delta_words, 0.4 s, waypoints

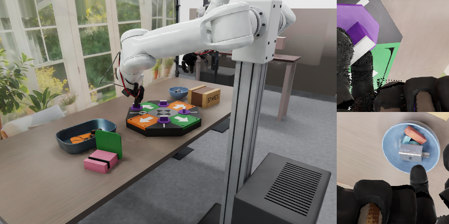R 127 348 1484, 2 99 -14, 50 -13 -86, 28, tips -9 -136 194, 3 -159 189, 0 -131 118, 8 -123 102, 20 -127 101. L -158 460 1221, 0 100 -8, -11 8 99, 10, tips -20 150 187, -8 155 176, -19 132 96, -3 134 89, 8 132 78. Camera 550, 0 38 92, 100 0 0

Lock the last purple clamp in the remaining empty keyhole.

R right 0 cw 1 open 2t501500500i500501499r500500500l500500500 L right 12 up 2 away 1 cw 3 close 10t500500500m500500500
